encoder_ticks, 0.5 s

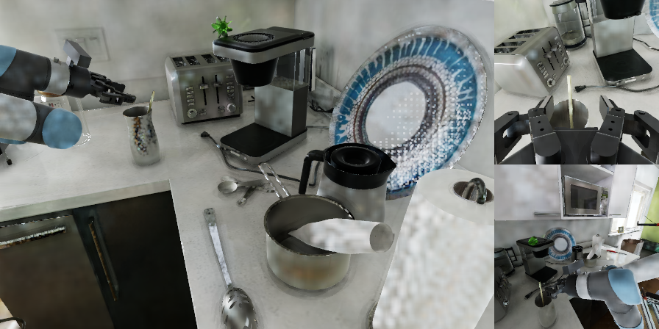R joints -135 -82 117 -186 -104 22, 399 504 234, 77 43 -46, 37 -90 -22, 57. Camera 459 -420 534, 24 82 -52, 95 -30 -3
514,1112,3374,-66,861,2299,57

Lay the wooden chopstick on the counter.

523,1126,3363,-82,860,2281,57
